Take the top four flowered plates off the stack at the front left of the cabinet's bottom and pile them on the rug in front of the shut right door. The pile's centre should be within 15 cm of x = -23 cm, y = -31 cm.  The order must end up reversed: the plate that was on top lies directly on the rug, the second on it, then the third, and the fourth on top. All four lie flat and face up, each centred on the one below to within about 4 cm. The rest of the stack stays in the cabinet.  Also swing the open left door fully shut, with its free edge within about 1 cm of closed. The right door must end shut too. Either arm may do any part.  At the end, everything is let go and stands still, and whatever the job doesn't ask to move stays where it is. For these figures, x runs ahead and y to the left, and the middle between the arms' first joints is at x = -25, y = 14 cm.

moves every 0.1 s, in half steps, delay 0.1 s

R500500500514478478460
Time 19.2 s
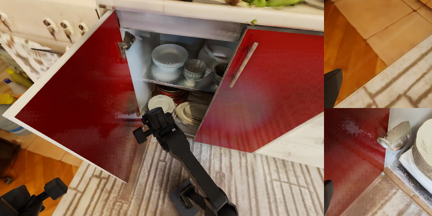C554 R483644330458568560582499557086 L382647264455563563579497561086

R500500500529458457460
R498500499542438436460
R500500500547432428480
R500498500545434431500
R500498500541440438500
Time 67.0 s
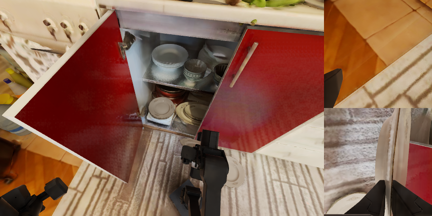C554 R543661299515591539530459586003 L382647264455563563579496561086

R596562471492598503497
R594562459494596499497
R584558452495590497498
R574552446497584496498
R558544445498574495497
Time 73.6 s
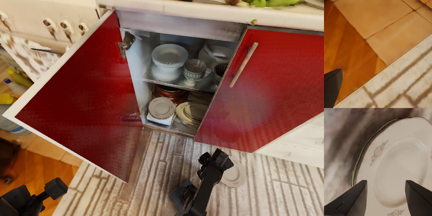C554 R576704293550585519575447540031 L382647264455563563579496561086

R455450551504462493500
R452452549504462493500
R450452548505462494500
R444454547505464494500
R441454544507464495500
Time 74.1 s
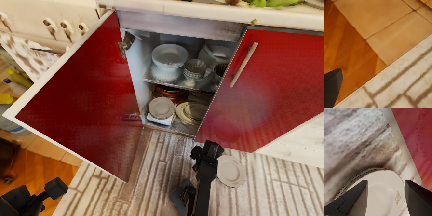C554 R564692306546580538555441559030 L382647264455563563579496561086

R437454539507462495500
R438454535507464495500
R432452534507464495500
R430452531509464496500
R444462520506470497500
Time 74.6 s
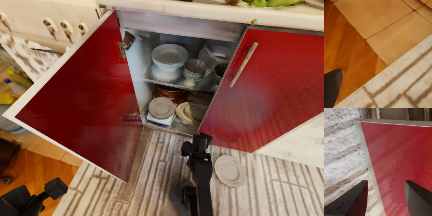C554 R549680315534575556532435568030 L382647264455563563579496561086

R459472514505478498500
R477488506503488499500
R490496502
hold
hold
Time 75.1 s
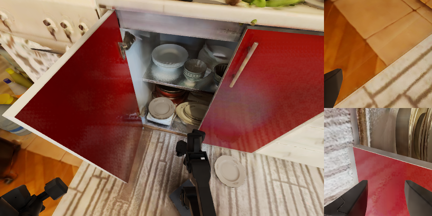C554 R542675317527573563522432570030 L382647264455563563579496561086

hold
R498500504
R493500517503496499500
R487500534505492498500
R478500550510488498500
R470500561512486499500
R461502570514484498500
R454502575517480498500
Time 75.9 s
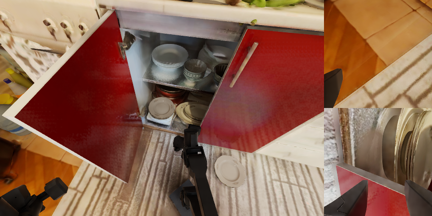C554 R537676328522568570515427566030 L382647264455563563579496561086

R447504576517478498500
R441508573517478498500
R436508570519478499500
R433510564521476500500
R432512557521478500500
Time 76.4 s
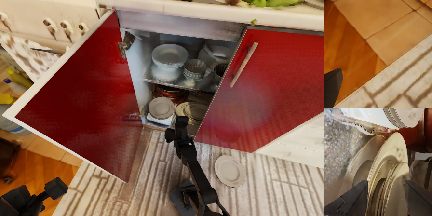C554 R523678346509556583503417556030 L382647264455563563579496561086

R432514548519478499500
R437512539519480499500
R443512531516482499500
R449510523513486500500
R458508516512488499500
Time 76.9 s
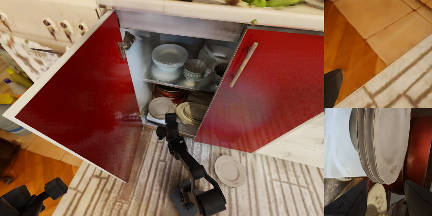C554 R508681356493542590494409542030 L382647264455563563579496561086

R469508508509490500500
R482506504505494498500
R492502503
hold
hold
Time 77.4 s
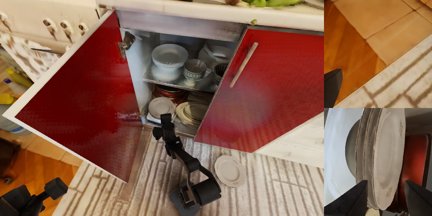C554 R502682358488537592491407536030 L382647264455563563579496561086

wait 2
R501506507
R501508512
R501510516
R499510515502500501500
R496504516
